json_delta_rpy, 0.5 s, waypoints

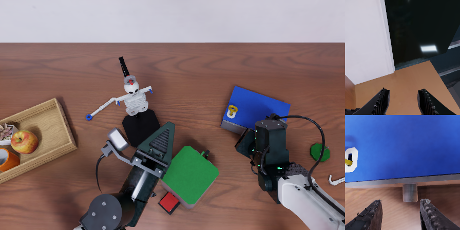R 364 -220 66, 68 -1 -74, -38 -86 -34, 37. L 288 9 315, 84 -46 28, -33 -3 94, 22. Camera 74 -4 803, 44 1 -90, 0 -100 -1

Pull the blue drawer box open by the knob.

{"right": {"position": {"x": -7.5, "y": -4.5, "z": 0.5}, "rotation": {"roll": -0.4, "pitch": -0.7, "yaw": 0.5}}, "left": {"position": {"x": 0.1, "y": -0.1, "z": -0.3}, "rotation": {"roll": 0.1, "pitch": 0.0, "yaw": 0.0}, "grip": 0.22}}
